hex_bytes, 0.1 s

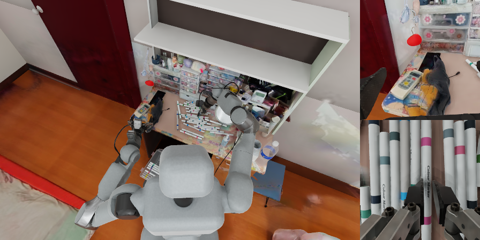R 156 1214 865, -33 94 7, 21 1 98, 14. L -210 1022 722, 9 23 97, 100 0 -9, 100. Camera 1235, 1 83 56, 100 -2 0

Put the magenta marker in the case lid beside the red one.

7F780480E80580080CDD2800800800800800800000
